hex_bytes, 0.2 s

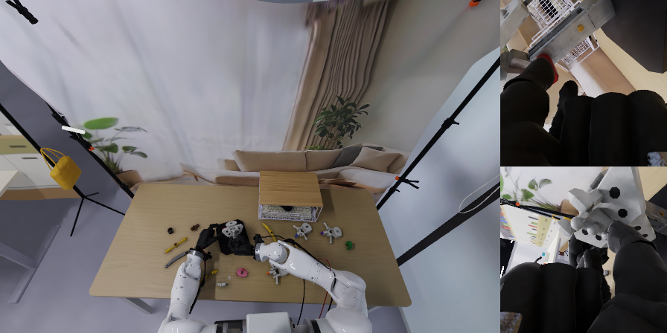R -61 1112 514, -32 48 82, 94 7 32, 23, tips 2 -129 206, 11 -155 198, -20 -127 106, -7 -125 94, 13 -116 90. L -144 1158 570, 95 -4 31, -31 1 95, 22, tips -14 138 205, 3 163 199, -19 130 105, -5 128 94, 12 123 87. Camera 1270, 1 74 67, 100 -1 0

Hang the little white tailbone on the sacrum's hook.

7C98087CD800800800B9B8008008008008008008008008008008008008008008007FD7FD7B9800800800BCF800800800800800800800800800800800800800800800
